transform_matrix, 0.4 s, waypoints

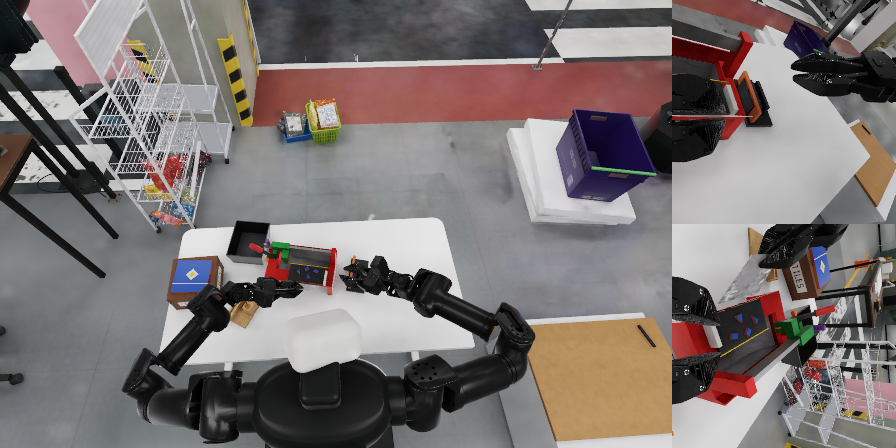R 466 -80 206, 47 75 -47, 85 -53 0, 27. L 420 80 184, 22 -82 -53, -81 15 -57, 2. Camera -113 -26 1424, 55 -2 -84, -4 -100 0
right matrix: 0.251 0.845 0.472 0.466 0.396 -0.534 0.747 -0.080 0.883 0.000 -0.469 0.206; gripper: 0.027
left matrix: -0.546 -0.808 0.222 0.420 -0.553 0.149 -0.819 0.080 0.629 -0.570 -0.529 0.184; gripper: 0.002

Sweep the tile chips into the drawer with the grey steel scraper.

right matrix: 0.250 0.845 0.472 0.466 0.397 -0.535 0.746 -0.080 0.883 0.000 -0.469 0.206; gripper: 0.028
left matrix: -0.550 -0.805 0.222 0.423 -0.551 0.150 -0.821 0.080 0.628 -0.574 -0.526 0.180; gripper: 0.000
